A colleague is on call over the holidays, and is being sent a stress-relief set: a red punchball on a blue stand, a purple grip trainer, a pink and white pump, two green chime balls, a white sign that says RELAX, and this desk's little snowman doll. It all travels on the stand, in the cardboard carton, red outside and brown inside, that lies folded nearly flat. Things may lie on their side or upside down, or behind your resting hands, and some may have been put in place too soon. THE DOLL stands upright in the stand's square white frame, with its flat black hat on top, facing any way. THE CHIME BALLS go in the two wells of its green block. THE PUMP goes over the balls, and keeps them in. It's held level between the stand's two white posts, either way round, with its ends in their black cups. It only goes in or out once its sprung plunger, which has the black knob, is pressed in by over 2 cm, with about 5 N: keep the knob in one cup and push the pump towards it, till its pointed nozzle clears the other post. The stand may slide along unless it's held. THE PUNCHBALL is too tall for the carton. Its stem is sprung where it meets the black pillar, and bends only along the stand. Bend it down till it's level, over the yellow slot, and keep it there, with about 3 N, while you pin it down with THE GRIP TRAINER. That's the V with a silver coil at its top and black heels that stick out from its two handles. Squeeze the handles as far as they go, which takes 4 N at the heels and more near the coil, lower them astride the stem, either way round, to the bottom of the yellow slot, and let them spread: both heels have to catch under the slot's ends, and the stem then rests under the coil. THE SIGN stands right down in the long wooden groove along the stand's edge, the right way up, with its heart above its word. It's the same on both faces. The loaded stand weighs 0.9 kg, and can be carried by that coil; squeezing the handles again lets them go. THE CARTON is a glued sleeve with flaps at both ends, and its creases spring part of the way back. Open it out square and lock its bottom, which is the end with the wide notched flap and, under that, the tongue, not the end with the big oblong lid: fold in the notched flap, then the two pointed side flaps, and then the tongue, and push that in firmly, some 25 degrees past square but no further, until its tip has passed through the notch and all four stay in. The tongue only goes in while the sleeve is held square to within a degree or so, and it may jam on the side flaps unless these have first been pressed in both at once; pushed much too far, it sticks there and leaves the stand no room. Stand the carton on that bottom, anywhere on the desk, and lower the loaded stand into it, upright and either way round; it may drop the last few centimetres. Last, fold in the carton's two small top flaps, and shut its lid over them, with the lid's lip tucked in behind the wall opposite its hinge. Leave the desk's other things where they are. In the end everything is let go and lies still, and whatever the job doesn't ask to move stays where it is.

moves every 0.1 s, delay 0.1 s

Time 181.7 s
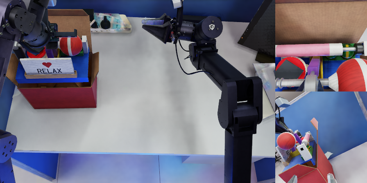C565 R514654379401487504497553585036 L450644353497590543600500505012

L500508500
L500508501
L501507503
L501503502
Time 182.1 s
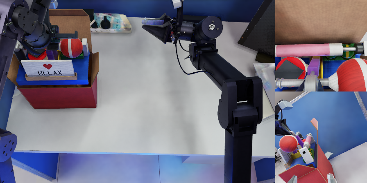C565 R514654379401487504497553585036 L450647354497591541600501505012

L500503501
L500502499
hold
hold
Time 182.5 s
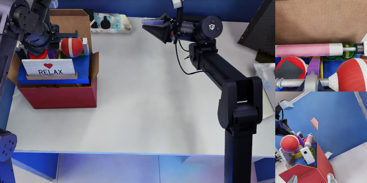C565 R514654379401487504497553585036 L450647355498591541600500505012

L500502498
L500502498
L500501498
hold
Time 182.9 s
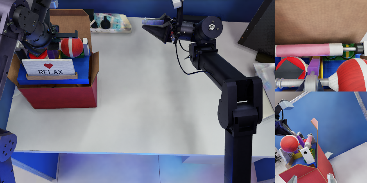C565 R514654379401487504497553585036 L450647354498591541600500504012

hold
hold
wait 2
L500503499502499500490
L501506497504499500490
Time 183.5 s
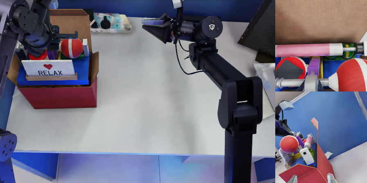C565 R514654379401487504497553585036 L450648354498591540600501504012

L501507497506499500490
L501507499508499500490
L501512501508499501490
L500516501507498501490
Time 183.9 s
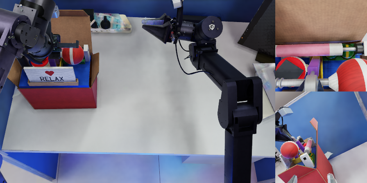C565 R514654379401487504497553585036 L450653351498589545600501503012

L500523503505498500490
L500527505504498500490
L500529506503499500490
L499529505504499500490
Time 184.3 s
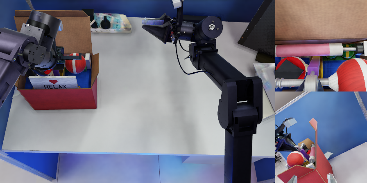C565 R514654379401487504497553585036 L450666350497589546600501504012

L499529505504499500490
L500528506504499500490
L500528506504499500490
L500528506504499500490
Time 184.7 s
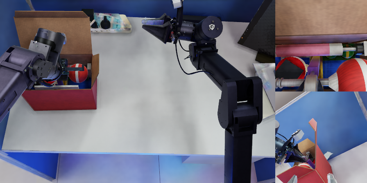C565 R514654379401487504497553585036 L450679349497589546600501504012

L499521506504499500490
L499515506504499500490
L500512505503499500490
L500512503
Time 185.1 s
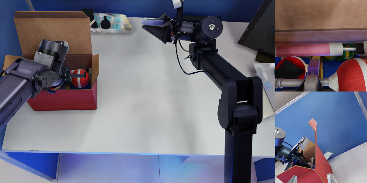C565 R514654379401487504497553585036 L450686350497588548600500505012

L499508501
L499507502
L499508501500499501515
L500508501500499501515
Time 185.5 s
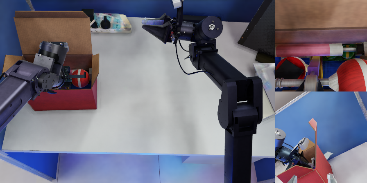C565 R514654379401487504497553585036 L450686351498586551600500505014

L499509499499500501511
L499514492495500501500
L499512493495500501500
L500508495496500501500
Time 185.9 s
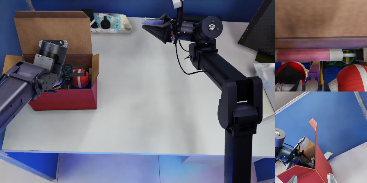C565 R514654379401487504497553585036 L450686352497585553600500505025

L500506496497501500500
L501488489
L502472481
L502461476
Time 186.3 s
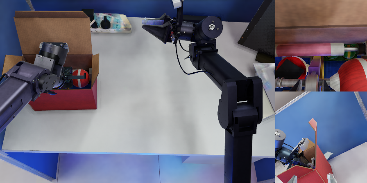C565 R514654379401487504497553585036 L450683348497587550600501504025

L501459476
L498477484
L498492493
L498500499
